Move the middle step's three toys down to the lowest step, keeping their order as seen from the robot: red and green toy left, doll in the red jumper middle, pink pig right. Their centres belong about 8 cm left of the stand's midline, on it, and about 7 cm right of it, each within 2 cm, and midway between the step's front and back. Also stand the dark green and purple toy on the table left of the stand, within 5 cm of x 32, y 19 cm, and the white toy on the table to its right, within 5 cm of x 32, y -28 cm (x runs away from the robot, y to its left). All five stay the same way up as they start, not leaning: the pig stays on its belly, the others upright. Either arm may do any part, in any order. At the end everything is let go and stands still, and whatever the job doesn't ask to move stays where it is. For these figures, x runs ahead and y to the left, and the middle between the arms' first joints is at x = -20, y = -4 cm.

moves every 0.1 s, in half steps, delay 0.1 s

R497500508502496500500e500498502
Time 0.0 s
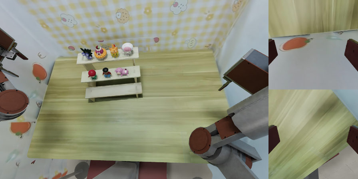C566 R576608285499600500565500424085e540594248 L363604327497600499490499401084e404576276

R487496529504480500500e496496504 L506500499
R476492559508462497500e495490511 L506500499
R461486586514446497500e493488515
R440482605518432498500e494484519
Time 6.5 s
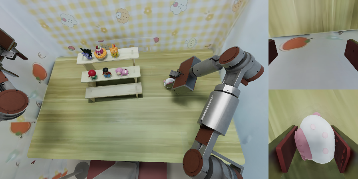C566 R532649322457588518540501591036e536602235 L363604327497600499490499401084e404576276

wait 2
R500502500
R500506500
R500506500
R500504500e523510494
R500504500e527512493
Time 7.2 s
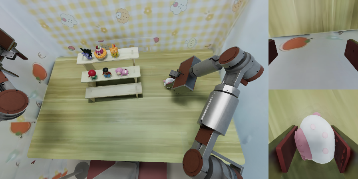C566 R532649322457588518540501591036e536602235 L363604327497600499490499401084e404576276

R504506500
R502506500
R500506500
R500506500e517508494
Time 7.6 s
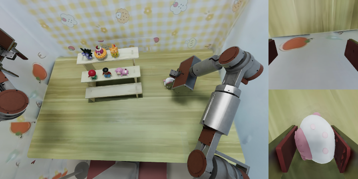C566 R532649323457588519541500591036e539603234 L363604327497600499490499401084e404576276

R500506500e521508494
R502506500
R502504500
R500504500
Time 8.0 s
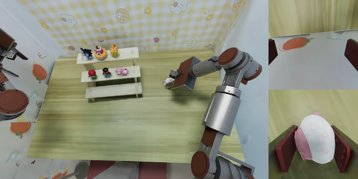C566 R532650323457588519540500591036e542604233 L363604327497600499490499401084e404576276

R500506500
R500500500
R500500500
hold
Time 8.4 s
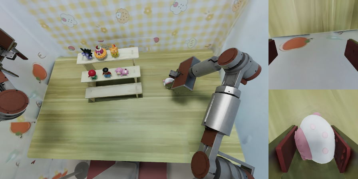C566 R532651323456588519540500591036e542604233 L363604327497600499490499401084e404576276

hold
R500500500500500500523
R500500500500500500523
R500500500500500500510
R500498500
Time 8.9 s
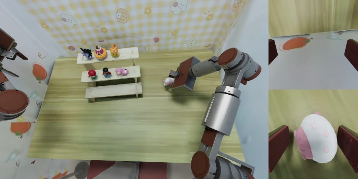C566 R532651323456588519541500591058e542604233 L363604327497600499490499401084e404576276

R506472495e518504500
R511448491e523502506
R475438494502500502500
R432432501503502506500
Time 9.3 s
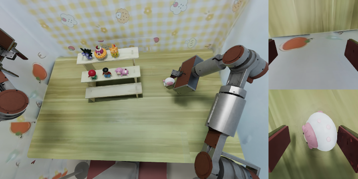C566 R532645321457588519541501591058e543605233 L363604327497600499490499401084e404576276

R412434503503502506500
R412440503503502506500
R408440503505502506500e470492501
R408440503505502506500e478494502
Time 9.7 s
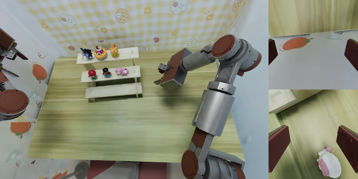C566 R514632322453586521543501590058e533602234 L363604327497600499490499401084e404576276

R412442503503502506500
R410438503503502506500
R410438503505502506500e477486512
R410438503505502506500e487488513
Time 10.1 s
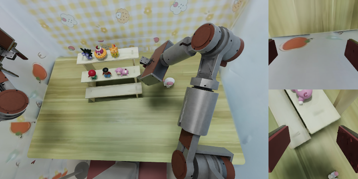C566 R495619322450583524545501589058e526599236 L363604327497600499490499401084e404576276

R428452501
R442460502502500504500
R468476501e503496510
R490492501e517504506
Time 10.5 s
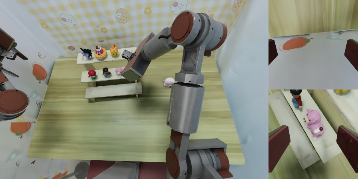C566 R481609323448581526546501589058e523596238 L363604327497600499490499401084e404576276

hold
hold
hold
R487518509e498502496
R458562526e493504489
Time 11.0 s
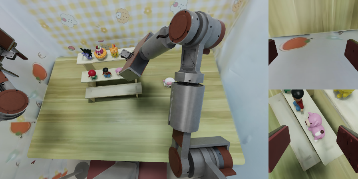C566 R480609324448581526546500589058e524597238 L363604327497600499490499401084e404576276

R441594534e490506483
R452578521e493504487
R479534506e497502494
R496506500
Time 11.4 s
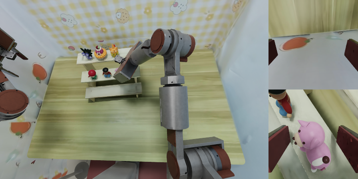C566 R471624329448581527546500589058e523597236 L363604327497600499490499401084e404576276

hold
hold
hold
R500500500500500500466
R500500500500500500466
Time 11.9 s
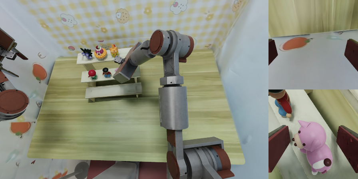C566 R471624329448581527546500589049e523597236 L363604327497600499490499401084e404576276

R500500500500500500484
R500500500500500500490
R500500500500500500490
R500500500500500500490
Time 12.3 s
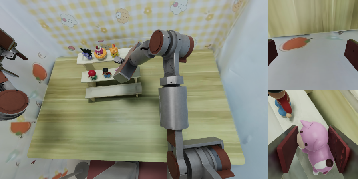C566 R471624329448581527546500589035e523597236 L363604327497600499490499401084e404576276

R500480498
R500460496
R503458470e527510505
R508460445e539524492
R511462433
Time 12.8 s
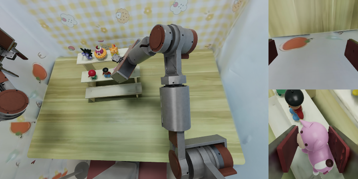C566 R470618326448581527546501589035e524597237 L363604327497600499490499401084e404576276

R509460429
R507462433e525518487
R507462435e536516496
R506480463
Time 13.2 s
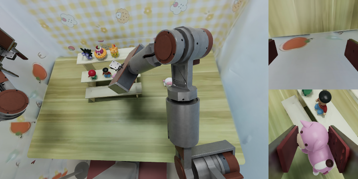C566 R472608310448581527546500589035e529602233 L363604327497600499490499401084e404576276

R503498492
hold
hold
R499516508e501504494
R498560522e504514476
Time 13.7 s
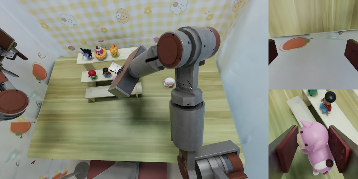C566 R473606308448581527546500589035e531603232 L363604327497600499490499401084e404576276

R501608532e508522457
R507636529e511526447
R510632519e509524451
R509592507e506514465
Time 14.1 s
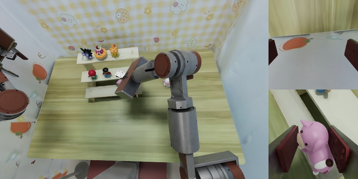C566 R473629314448581527545499589035e532607225 L363604327497600499490499401084e404576276

R504536502e503506486
R502506500
hold
hold
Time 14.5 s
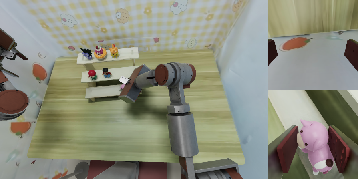C566 R474639313448581526546501589035e533608221 L363604327497600499490499401084e404576276

hold
R500502500 L500500500500500500469
R500504500 L500500500500500500469
R500506500 L500500500500500500487
R500506500e529506509 Le476518500
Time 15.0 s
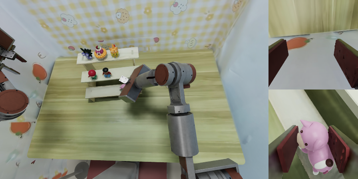C566 R474639313448581526546500589035e533609221 L363604327497600499490499401056e403576276

R500504500e535506510 Le472520501
R502506502
R500500500
R500500500
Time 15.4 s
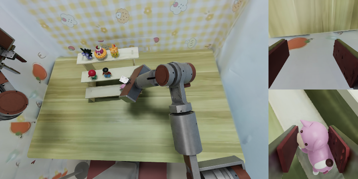C566 R474639314448581526546501589035e537609222 L364604327497600499490499401055e401578276

hold
hold
hold
hold
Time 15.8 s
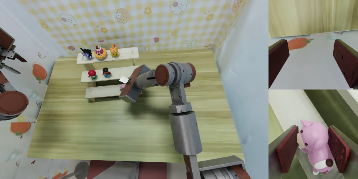C566 R474639314448581527546501589035e537609222 L364604327497600499490499401055e401578276

hold
hold
R500500500500500500519
R500500500500500500518
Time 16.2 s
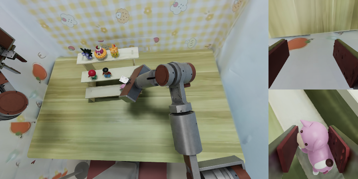C566 R474639314448581527546500589040e537609222 L364604327497600499490499401055e401578276

R500498500500500500507
Re521502510
R514478495e531502511
R529458489
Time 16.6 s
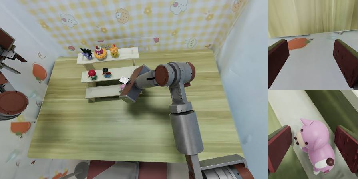C566 R475639313448581526546500589052e539609223 L364604327497600499490499401055e401578276

R541438486
R551426485
R563428486
R571434485
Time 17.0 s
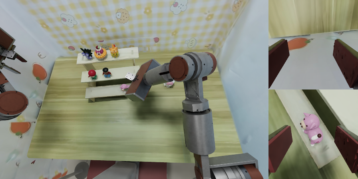C566 R482627311448581526546500589052e543609225 L364604327497600499490499401055e401578276

R577440484e551494525
R579446484
R567456489
R551466491
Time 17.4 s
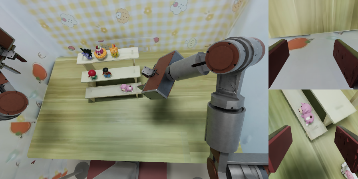C566 R500613307448581526546500589052e553608230 L364604327497600499490499401055e401578276

R528480495
R506494499
hold
hold
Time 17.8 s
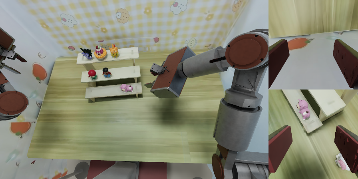C566 R506609307448581527546500589052e556607232 L364604327497600499490499401055e401578276

Le500500500
L500500502500498502500e500502498
L500498504502494504500e500504498
L500498504504490504500e502504496
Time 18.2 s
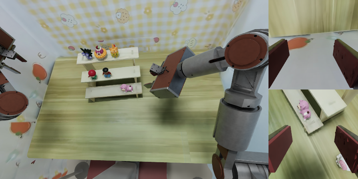C566 R505609306448581527546500589052e556607232 L364604327496600499491499400055e400578276

L501498506505488506500e501506494
L505496508505486508500e503506494
L505496510507484507500e503508492
L505496512507482509500e503508492
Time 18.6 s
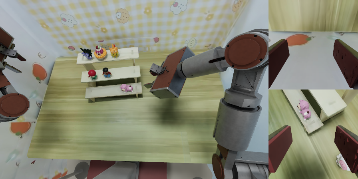C566 R505609306448581527546500589052e556607232 L364603328492600502501502400055e401580275

L507494511509478509500e503510490
L509494513511478509500e503512488
L509494513513476511500e503512488
L511492513515474511500e505514485
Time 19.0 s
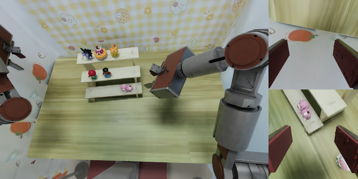C566 R505609306448581527546500589052e556607232 L365602331484598508518510402055e401582273

L516490514515474509500e505512485
L518490516517474508500e503512486
L520490516519474508500e502516484
L524490516521472506500e502516482
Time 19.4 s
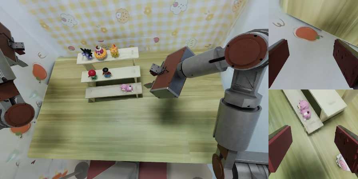C566 R505609306448581527546500589052e556607232 L369600334475596515537524410055e402585270

L528488515523472506500e504516481
L530488515524472504500e504516479
L534488517526472501500e502516480
L536490514526474501500e502516480
